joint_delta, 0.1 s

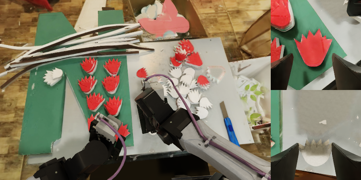R joints 38 84 45 -28 8 27, 235 -108 39, 40 14 -90, 17 -98 -7, 52. L joints -61 72 26 9 -20 -17, 197 24 62, 66 -49 -57, -57 -82 4, 62. Camera 105 -42 700, 36 -2 -93, -7 -100 0

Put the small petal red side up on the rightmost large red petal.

R451414470564418456492 L574472563421625441501
